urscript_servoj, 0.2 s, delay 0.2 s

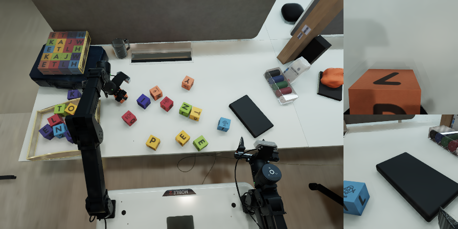R joints 1 3 1 -11 10 5, 239 -320 124, 96 -12 -26, -14 -99 -5, 88. L joints 0 143 130 -64 10 41, 535 287 35, 19 -17 -97, -64 -76 0, 43. Camera 32 31 886, 41 -1 -91, -4 -100 0
servoj([0.0232, 0.0494, 0.0194, -0.1854, 0.1733, 0.0917]) # right
rq_move(0) # right
servoj([0.0015, 2.4903, 2.2700, -1.1228, 0.1674, 0.7110]) # left
rq_move(130) # left

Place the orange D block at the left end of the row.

servoj([0.0002, 2.5046, 2.4408, -1.2772, 0.1639, 0.7005]) # left
rq_move(150) # left
